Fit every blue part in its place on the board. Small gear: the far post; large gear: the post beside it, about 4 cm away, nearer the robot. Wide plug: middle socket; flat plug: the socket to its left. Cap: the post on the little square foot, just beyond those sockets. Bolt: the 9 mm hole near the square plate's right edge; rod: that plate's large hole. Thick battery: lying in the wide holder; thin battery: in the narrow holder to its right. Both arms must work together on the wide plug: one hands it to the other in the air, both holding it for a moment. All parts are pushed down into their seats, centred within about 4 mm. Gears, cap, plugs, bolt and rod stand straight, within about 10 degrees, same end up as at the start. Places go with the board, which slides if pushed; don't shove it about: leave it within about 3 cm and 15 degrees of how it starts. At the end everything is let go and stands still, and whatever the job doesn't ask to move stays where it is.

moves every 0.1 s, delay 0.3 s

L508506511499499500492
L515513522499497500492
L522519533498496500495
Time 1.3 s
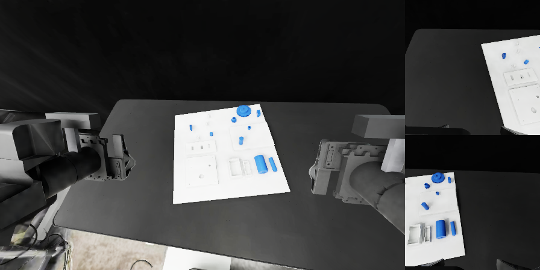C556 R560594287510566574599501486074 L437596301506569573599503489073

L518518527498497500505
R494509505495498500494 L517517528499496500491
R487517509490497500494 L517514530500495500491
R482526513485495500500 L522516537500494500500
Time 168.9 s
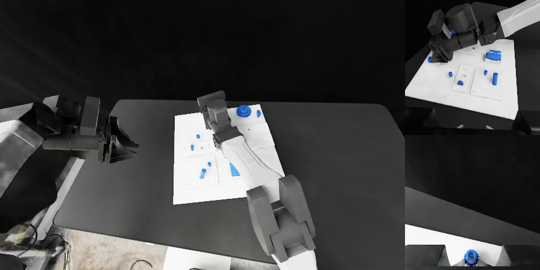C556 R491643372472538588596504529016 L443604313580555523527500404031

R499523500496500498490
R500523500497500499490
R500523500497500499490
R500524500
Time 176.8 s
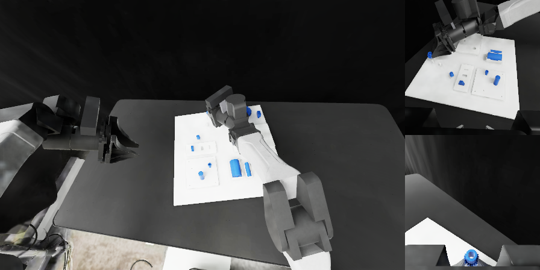C556 R493638370444530577580498560016 L443604313580555523527500404031

hold
hold
hold
hold
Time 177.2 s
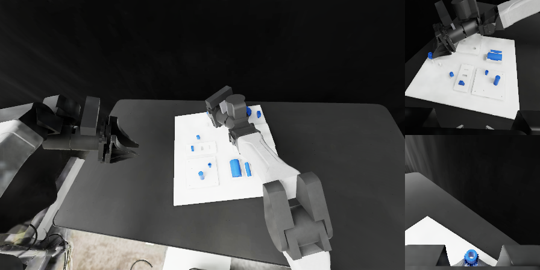C556 R493638370444530577580498560016 L443604313580555523527500404031

hold
hold
R500502499
hold
hold
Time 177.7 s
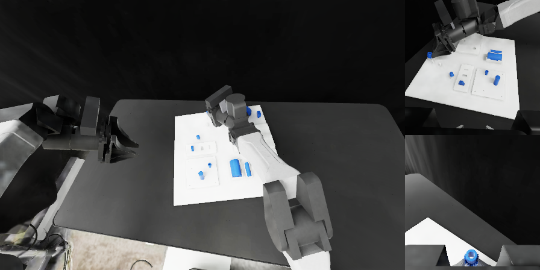C556 R493637370443529577580498560016 L443604313580555523527500404031

hold
R500503499
R499506498498499500490
R499509497
R499512497497499500490
R499513497497499500490
R499512497497499500490
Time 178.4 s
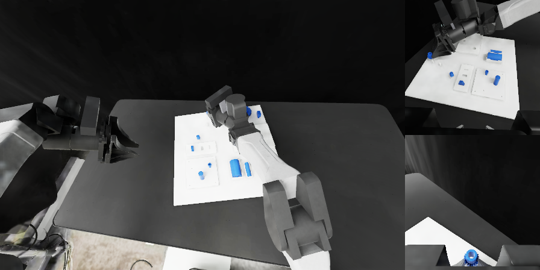C556 R493638370443529576580498561016 L443604313580555523527500404031

R500511497
R500510498497500500490
R500510498
R500513497
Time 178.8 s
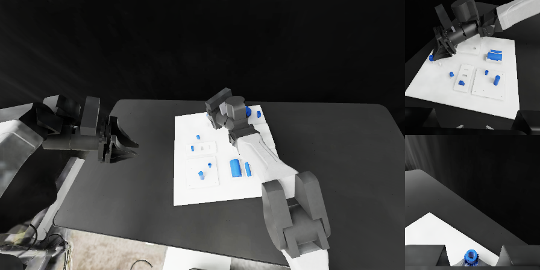C556 R492641369442531575579499561016 L443604313580555523527500404031

R501515497497500499490
R501515497497500500490
R501518496496500500490
R500500500500500500490
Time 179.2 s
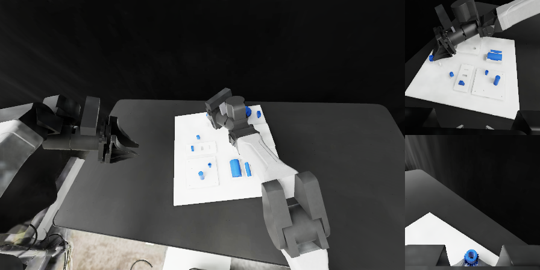C556 R492641370442531575579499561016 L443604313580555523527500404031

R500500500
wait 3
R500502500
R500504501
R500505501
R500507501
R500507501
R500507501
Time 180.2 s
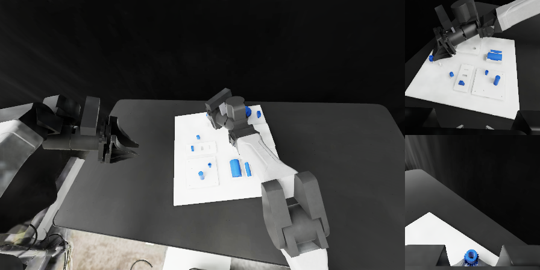C556 R492641370442530575579498562016 L443604313580555523527500404031

R500506500
R500505500
R500505500
R500507500
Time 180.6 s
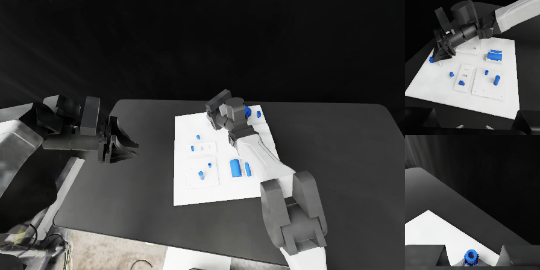C556 R492643370442531575579499562016 L443604313580555523527500404031

R500509500498500500490
R500512499496500499490
R501512497495500499490
R501512496493500499490
R502514495492500498490
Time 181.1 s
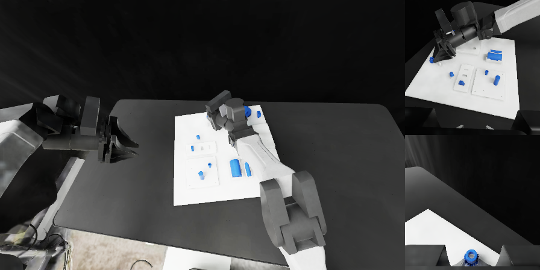C556 R492645370442532575579499562016 L443604313580555523527500404031

R501517494490500498490
R501518493490500498490
R501519494490500498490
R501521495491500498490
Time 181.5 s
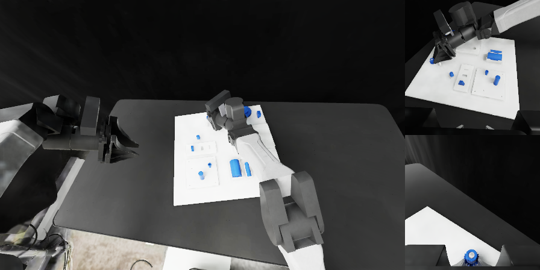C556 R492645370442535573579501562016 L443604313580555523527500404031

R502521495492501498490
R502521495494501498490
R502521495495501498490
R502522495495501498490
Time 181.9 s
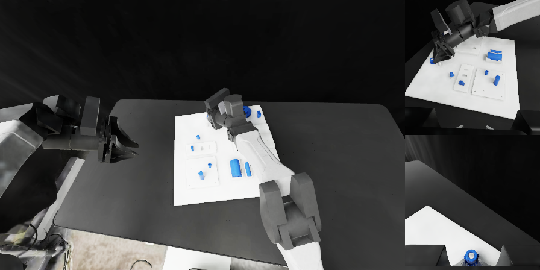C556 R492645370442539572578503562016 L443604313580555523527500404031

R500500500500500500490
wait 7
R500501500500500500514
R500501500500500500512
R500501500500500500512
hold
hold
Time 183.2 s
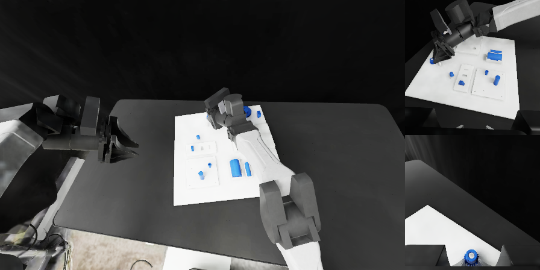C556 R492645370442539572578502562031 L443604313580555523527500404031

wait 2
R501481500
R501462500
R513455499499506500500
R525451498500511500500
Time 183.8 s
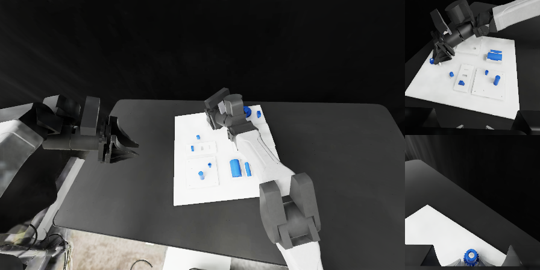C556 R492646370442539571578503562027 L443604313580555523527500404031

R538458495499517499508
R549459495500522499508
R545460501502520500500
R549460504504522500500
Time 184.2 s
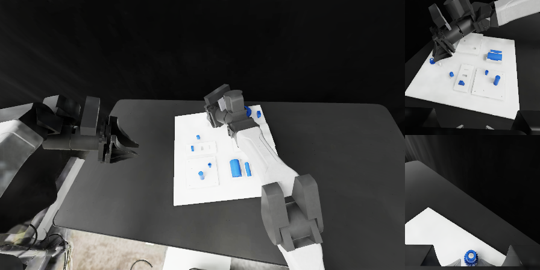C556 R495642368446543572581504559031 L443604313580555523527500404031

R550460505505523500500
R541463502504519500500
R543460502505520500508
R546458502506521499508
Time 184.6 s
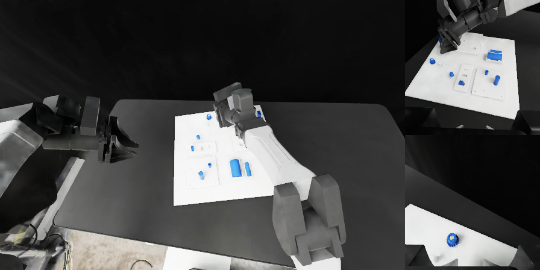C556 R507640366461549578590505542035 L443604313580555523527500404031

R542460500505519499505
R542462504506519500500
R539466505506519500500
R536471504505518500500
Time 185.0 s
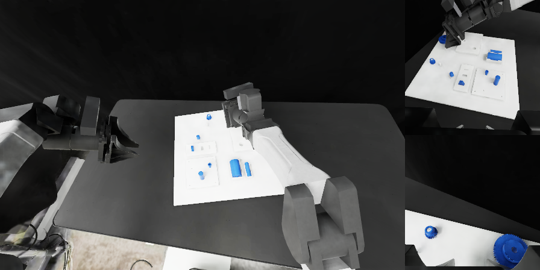C556 R518638365475551582596504528044 L443604313580555523527500404031

R527472503505514500500
R519475505506509500500
R514478507506506500500
R512480509507505501500
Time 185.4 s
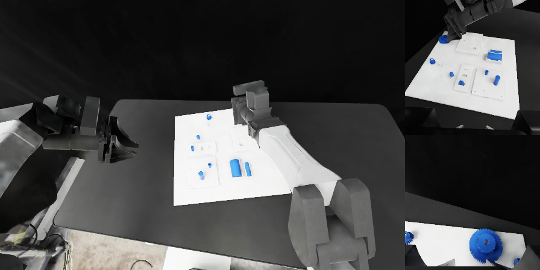C556 R526637367487551585599502514043 L443604313580555523527500404031

R511482511507505501500
R511484512507504501500
R511487513507504501500
R511491514507504501500
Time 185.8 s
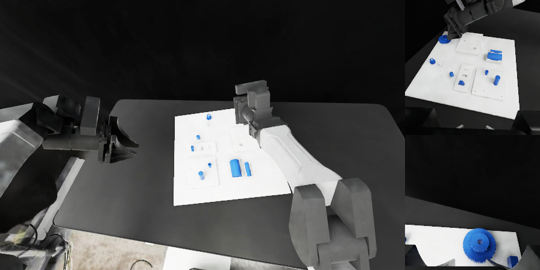C556 R527637367489551586599502512043 L443604313580555523527500404031

R510494512506504501500
R509494510505504501500
R509491508505503500500
R509488508505503500500
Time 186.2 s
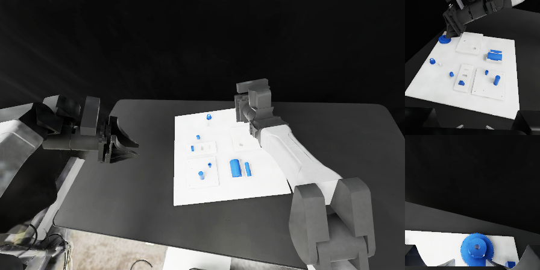C556 R528637369489548587599502511043 L443604313580555523527500404031

R508486508506503500500
R509486508505503500500
R509486508505503500500
R509487507505503500500
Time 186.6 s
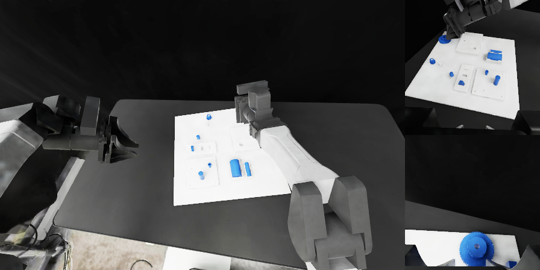C556 R528638369489549587599502511043 L443604313580555523527500404031

R509488506504503500500
R509489506504503500500
R509489506504503500500
R509490506504503500500
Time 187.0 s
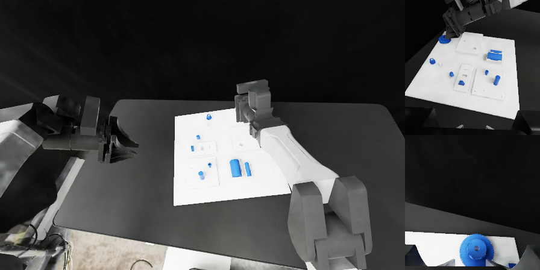C556 R528637370489548587599502511043 L443604313580555523527500404031

R509489506504503500500
R509489506504503500500
R509489506504503500500
R509489506504503500500
R509489506504503500500
R508490506504503500500
R505491505504502500500
R502493503503502500500
R499495501
R499496500
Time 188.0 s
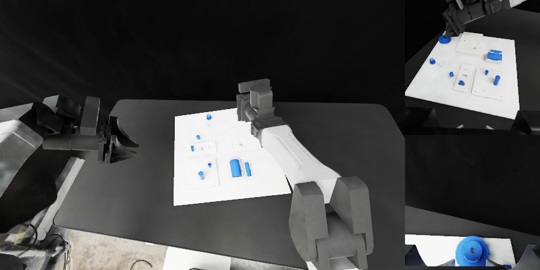C556 R530636371492546588600502509043 L443604313580555523527500404031

R498497500
R498497500
R497497499
R497497499
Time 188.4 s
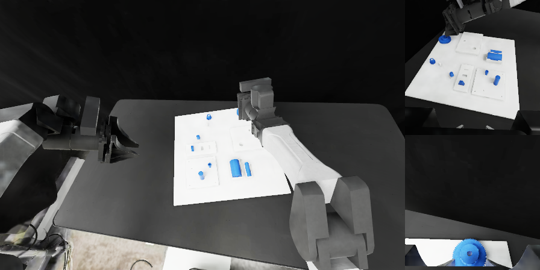C556 R531635372493545589600501508043 L443604313580555523527500404031

R497504503500499501500
R496509505
R495513507
R496513504
R496513503
R496510503
R496507505
R496507505
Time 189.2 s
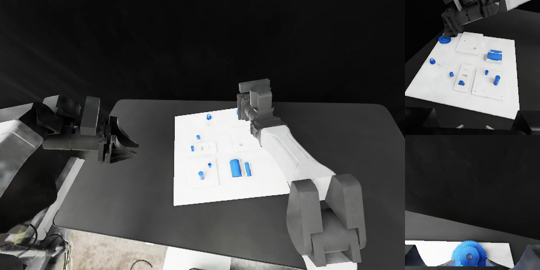C556 R531639373493545589600501508043 L443604313580555523527500404031

R496506503
R496506502
R496507503
R496505503
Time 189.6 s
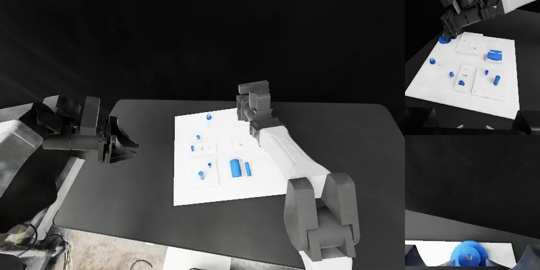C556 R530641375493545589600501508043 L443604313580555523527500404031

R496504502
R496503500
R496501500
R497501500
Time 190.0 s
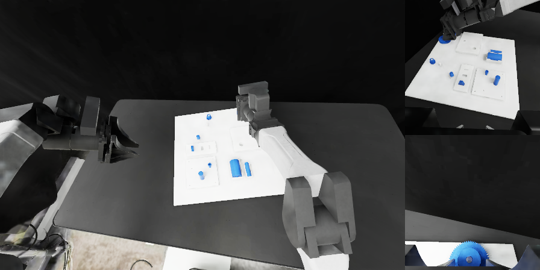C556 R530643376493545589600501508043 L443604313580555523527500404031

R497501500
R497501500
R497501500
R498501499
R498501499
R498501499
R498501499
R498501499
R498501499
R498501499
R498501499
R498501499
R498501499
R498501499
R498501499
R498501499
R498501499
R499501499
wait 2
R500501499500500501460
R499501499500500501460
R499501499500500500469
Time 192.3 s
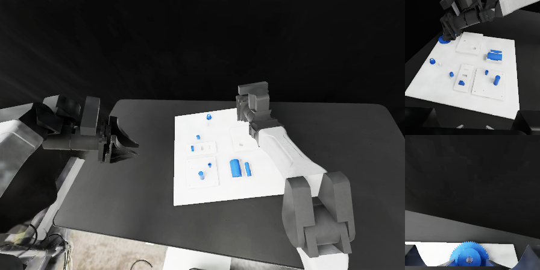C556 R530643376493544589600502507043 L443604313580555523527500404031

R499501499500500500471
R501501499500500500471
R501501499500500500471
R500483499
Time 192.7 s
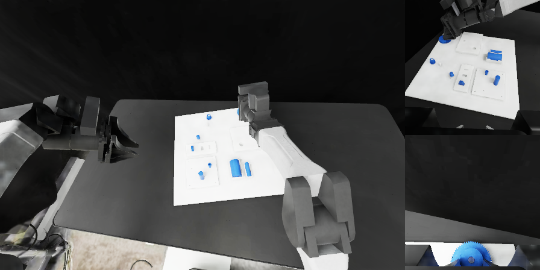C556 R530643376492544589600502507030 L443604313580555523527500404031

R498464498
R486458491501498500490
R475454486504495501490
R472458483504495501490
R464461480506493501490
R460463481509492502490
R459466479510492502490
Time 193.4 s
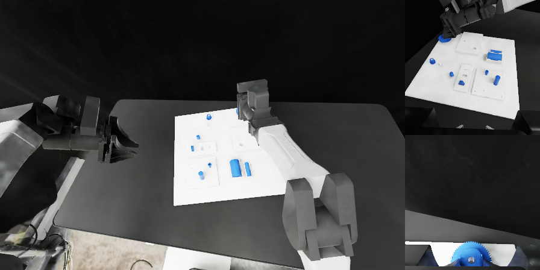C556 R526639373490547588600502509030 L443604313580555523527500404031

R468466485510494502490
R467463487511494502490
R466459486512494502490
R463458482512493503490
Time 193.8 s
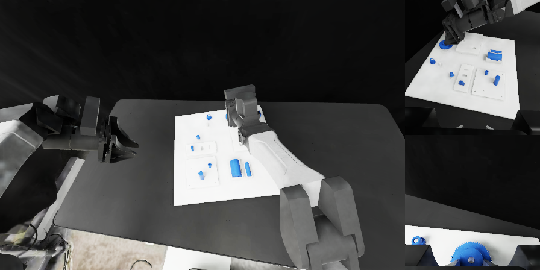C556 R514639365483546587598503518030 L443604313580555523527500404031

R469459486512494502490
R468461488512494503490
R471464490512495503490
R474468490511495502490
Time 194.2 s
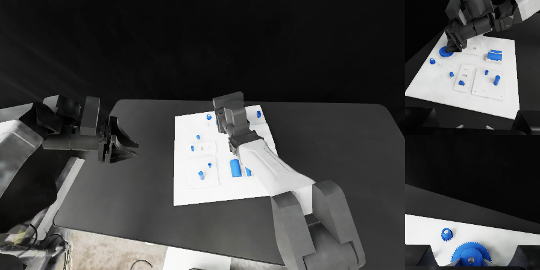C556 R503638360476542588597503525030 L443604313580555523527500404031

R477469491510495502490
R484472498510497502490
R490474503509498502490
R495477507509500502490
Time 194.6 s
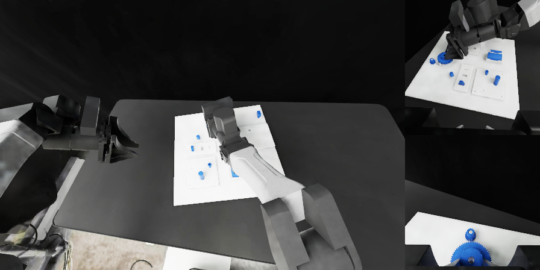C556 R494638357471538588595503530030 L443604313580555523527500404031

R496483507507500502490
R497488508506500502490
R497493508505500501490
R496497508504500501490
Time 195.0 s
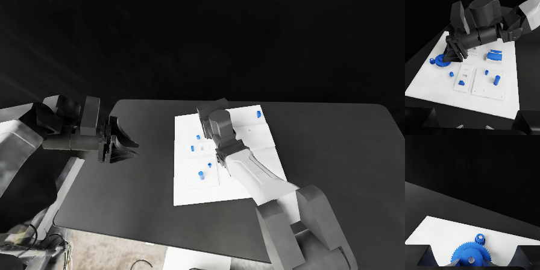C556 R492635357469533589595503532030 L443604313580555523527500404031

R496500507504500500490
R497498506503500500490
R497495504503500500490
R497491504504500500490
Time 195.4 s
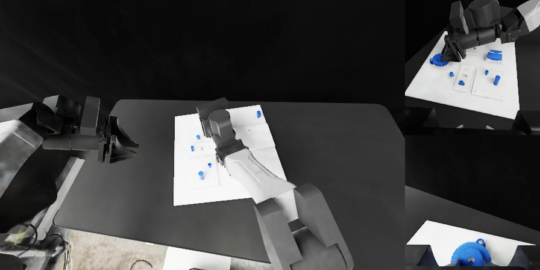C556 R491636359469530590595503532030 L443604313580555523527500404031

R498489503504500501490
R498489503504500500490
R498490503503500500490
R498491502
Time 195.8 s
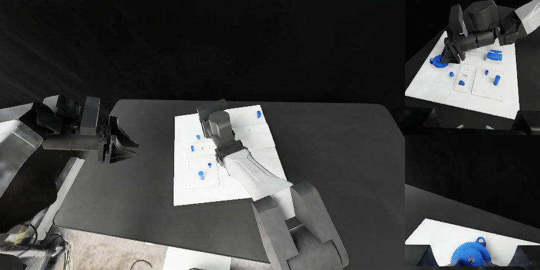C556 R491637359469530590595503532030 L443604313580555523527500404031

R498491502
R498491502
R498492502
R498492502
R498492502
R498492502
R498492502
R498493502
R498493502
R498494501
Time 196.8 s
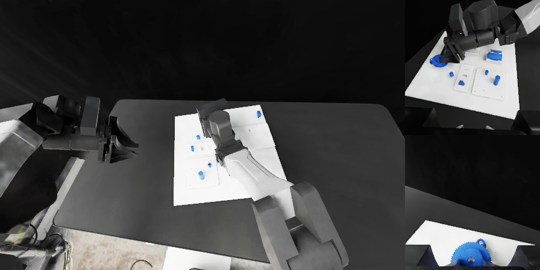C556 R491636360469529590595503532030 L443604313580555523527500404031

R498494501
R499494501
R499494501
R499494501
R498494501
R498494501
R499494501
R499494501
R499497501
R498500501501500500490
R498502500
R498505500500499500490
R497507500
R498510499
R498511499499499499490
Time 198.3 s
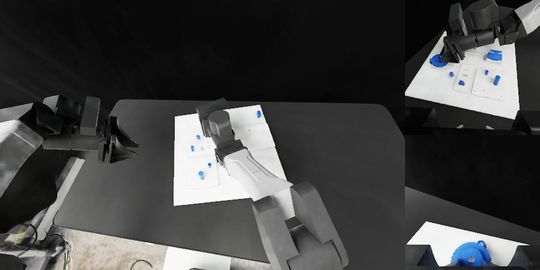C556 R490636360468529590595503532030 L443604313580555523527500404031

R498508499
R498508499
R498510499498499499490
R498513498
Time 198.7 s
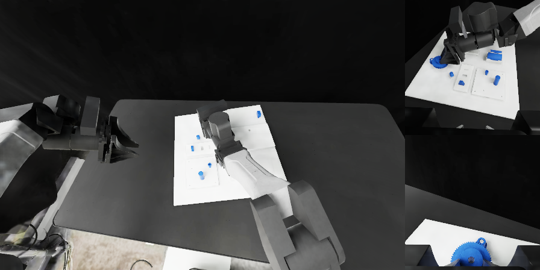C556 R490638360468530590595503532030 L443604313580555523527500404031

R499516498497499499490
R500514497497499499490
R500500500500500500490
R500500500
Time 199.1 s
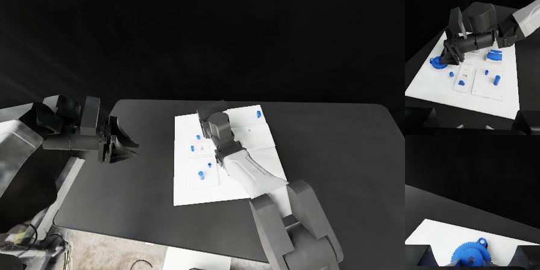C556 R490638360468529590595503532030 L443604313580555523527500404031

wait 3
R500502500
R500504500
R500505500
R499507500
R499508500
R499509500
R499509500
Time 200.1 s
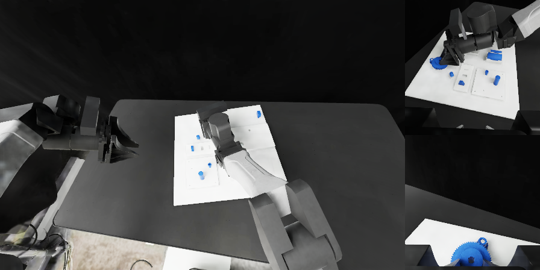C556 R490639360468529590595503532030 L443604313580555523527500404031

R500509500
R500509500
R500510500
R499511500498500499490
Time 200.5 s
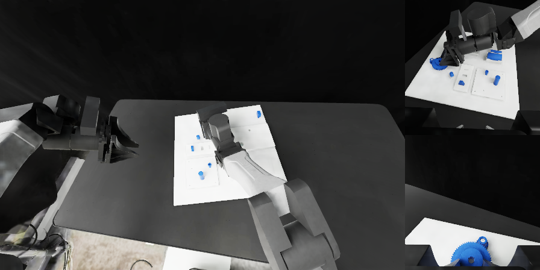C556 R490640361468529590595503532030 L443604313580555523527500404031

R500512499496500498490
R500513498494500497490
R501515497491500496490
R501516496490500496490
R501518495489500495490
R502518495489500495490
R501519495490500495490
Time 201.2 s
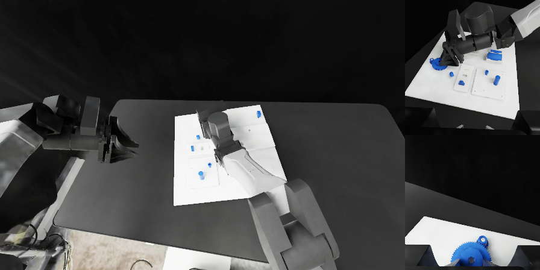C556 R490640361468533589595503532030 L443604313580555523527500404031

R501520496491500496490
R501518496493500497490
R501517495494500497490
R501517495495500497490
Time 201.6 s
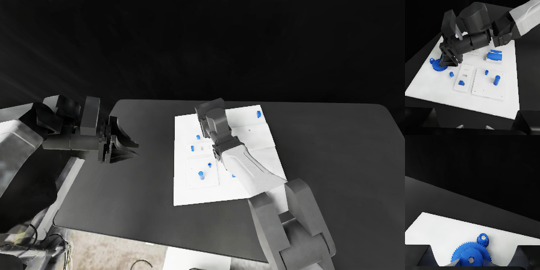C556 R490642361469539587595503532030 L443604313580555523527500404031

R501517495495500497490
R500500500500500500490
hold
hold
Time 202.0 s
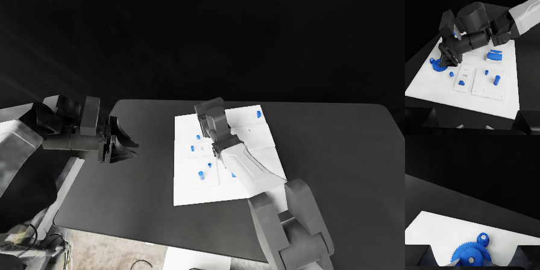C556 R490642361469541586595503532030 L443604313580555523527500404031

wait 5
R500500500500500500514
R500501500500500500514
R500501500500500500514
hold
hold
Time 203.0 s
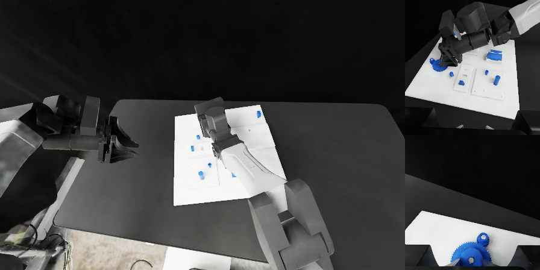C556 R490642361469541586595503532043 L443604313580555523527500404031

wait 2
R503485499
R506468499
R521465498499503500500
R534463497500505500500
R542460497501506500500
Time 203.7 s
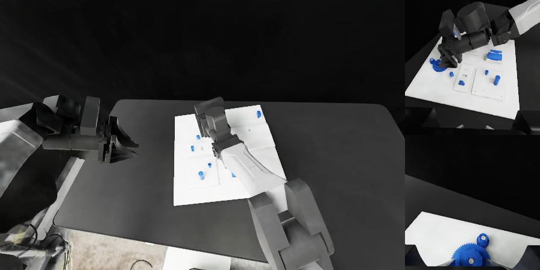C556 R490642361470541586595503532043 L443604313580555523527500404031

R552464497501507500492
R555470496500508500492
R553478493499507499500
R551481492499506499500
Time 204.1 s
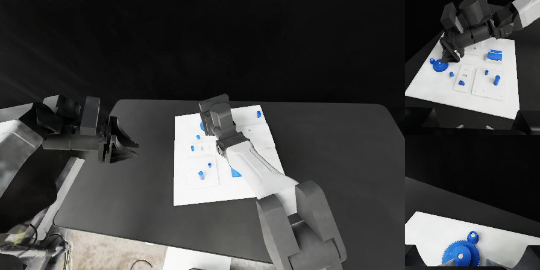C556 R499637361474542587596503527038 L443604313580555523527500404031

R548480492500506499495
R548478492501506499500
R549474493502506500500
R549472494502506500500
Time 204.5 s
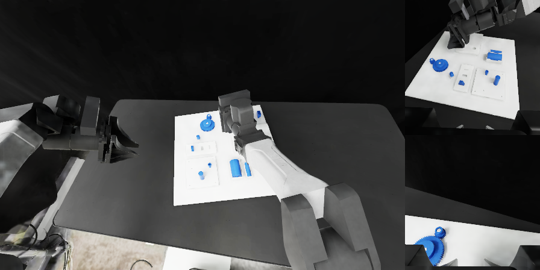C556 R515637360482545588598503519033 L443604313580555523527500404031

R550471495503506500500
R547474497503505499495
R541479497502505499495
R533482498502504499500
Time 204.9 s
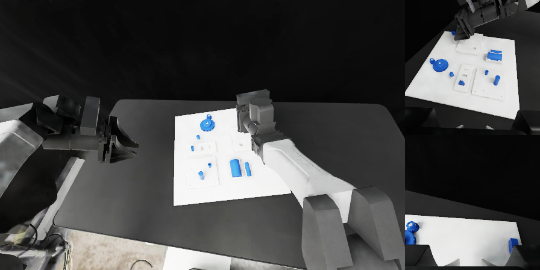C556 R530635359488546588599503511031 L443604313580555523527500404031

R524483497502502499500
R515487500
R509491502503500500500
R506493504503500500500
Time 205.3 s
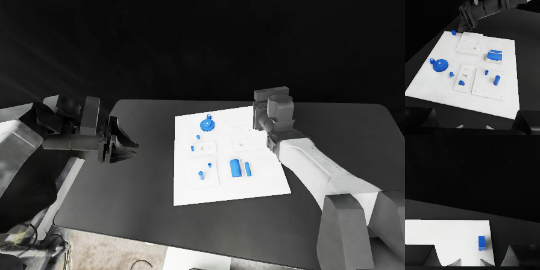C556 R541635359494545589600503505026 L443604313580555523527500404031

R506495506504500500500
R507499506503500500500
R507503507
R508507507
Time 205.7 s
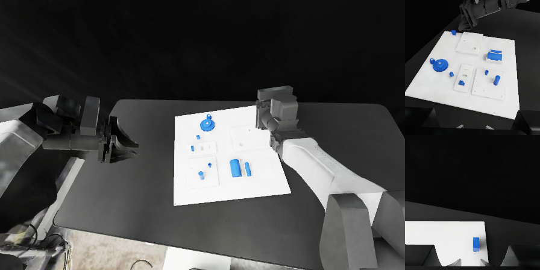C556 R542634360494544590600503505026 L443604313580555523527500404031

R508506507
R508501506
R507495506
R506491505503500499500
